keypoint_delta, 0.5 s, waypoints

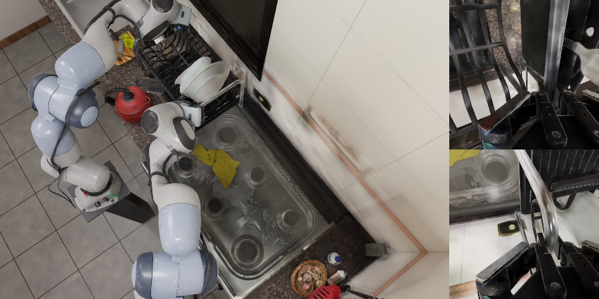R -98 1178 537, 36 79 50, -60 -21 77, 17. L -230 1185 944, -8 87 49, -52 -45 72, 17. Camera 1548, 0 96 30, 100 0 0

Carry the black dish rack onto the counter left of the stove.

R448540632487498512508504487 L455534640517506492500491517
